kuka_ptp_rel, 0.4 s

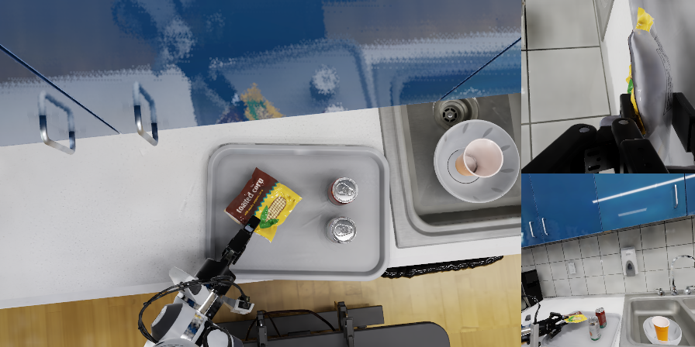R joints 49 27 -5 -146 -94 104 79, 448 85 76, 74 -65 -19, -16 12 -98, 30. Camera 421 71 1372, 10 -1 -99, -11 -99 0

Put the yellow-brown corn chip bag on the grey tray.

PTP_REL {A1 -5.86, A2 -4.16, A3 -2.13, A4 -0.75, A5 -3.56, A6 12.36, A7 -4.60}
GRIP(30.9)
